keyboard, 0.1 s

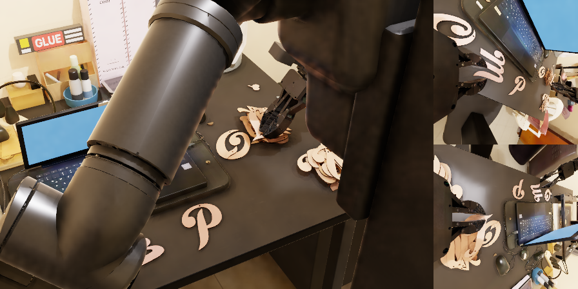R 121 758 1043, -55 81 -19, -35 -2 93, 14. L -184 805 676, 34 74 58, 86 0 -50, 31. Camera 838, 0 61 79, 100 0 0

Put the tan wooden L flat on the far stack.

R> d4 f1 w15 x14 L> x1
